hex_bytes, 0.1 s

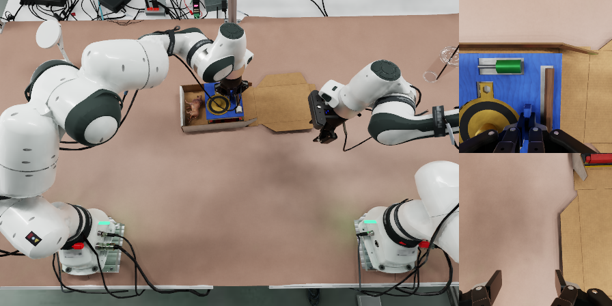R 296 899 412, -25 97 -2, -8 0 100, 70. L -4 949 589, 0 100 -1, 100 0 10, 9. Camera 1037, -1 94 34, 100 1 0

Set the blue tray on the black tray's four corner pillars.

80080080080080080037D805800824800800800FF2
